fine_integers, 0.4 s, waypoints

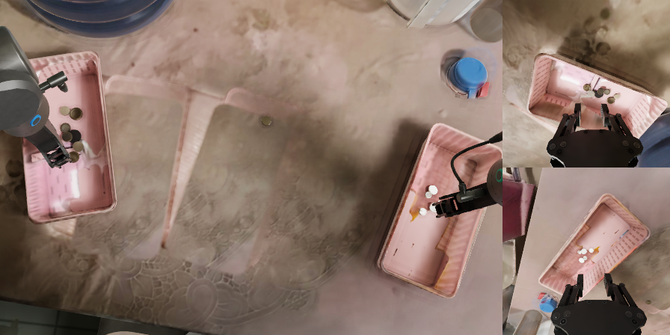R 295 -277 123, 0 0 -100, -43 90 0, 33. L 289 254 86, 0 1 -100, 76 65 0, 32. Camera 145 25 847, 20 -4 -98, 16 -98 8
29512,-27652,12349,6949,-30612,40,3292,28933,25438,8582,-13130,-28523,-77,3169

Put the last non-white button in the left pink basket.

29517,-27643,12337,6961,-30622,55,3300,34338,11844,9625,-11306,-29351,-214,2116
